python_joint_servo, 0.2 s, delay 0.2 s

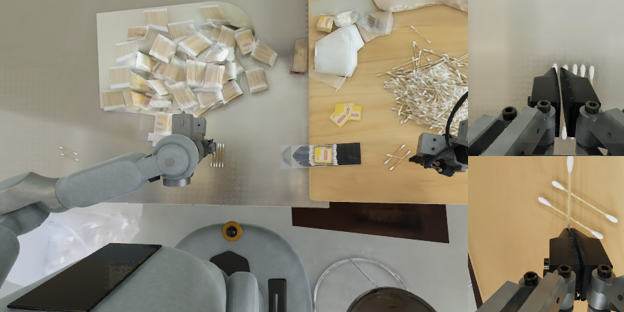R joints -118 -26 21 79 50 23 -35, 330 -506 50, 9 33 -94, 97 -25 0, 3. L joints 27 -64 46 -104 -104 18 -82, 394 34 -2, 37 0 -93, 0 -100 0, 6. Camera 156 -196 850, 22 17 -96, 4 -99 -17
right.servo_j([-2.052, -0.450, 0.373, 1.384, 0.870, 0.404, -0.613])
right.gripper.move(0.003)
left.servo_j([0.467, -1.110, 0.809, -1.822, -1.814, 0.311, -1.429])
left.gripper.move(0.006)

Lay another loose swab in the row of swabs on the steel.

right.servo_j([-2.013, -0.465, 0.360, 1.468, 0.878, 0.336, -0.586])
right.gripper.move(0.001)
left.servo_j([0.476, -1.031, 0.801, -1.906, -1.827, 0.311, -1.436])
left.gripper.move(0.048)
